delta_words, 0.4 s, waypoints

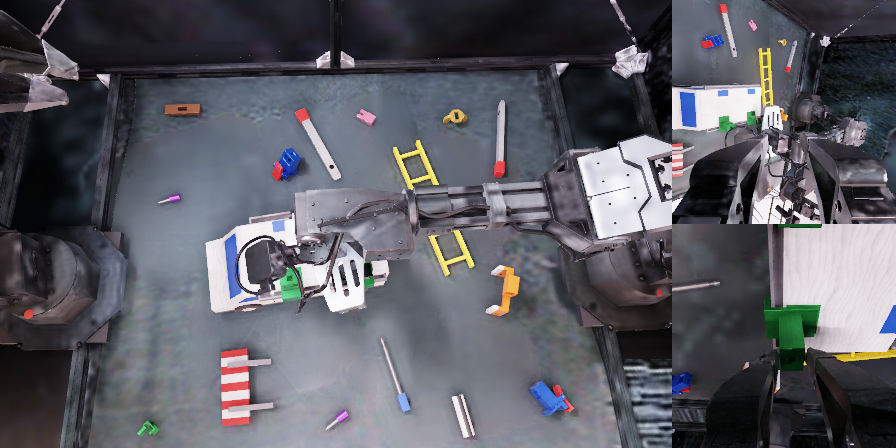R 39 666 176, 24 97 4, -20 1 98, 18. L -230 347 250, 70 66 29, 63 -75 18, 27. Camera 822, 1 94 34, 100 -1 0

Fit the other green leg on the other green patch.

R left 1 up 2 away 2 tipaway 0 open 15 L tipaway 0 close 1
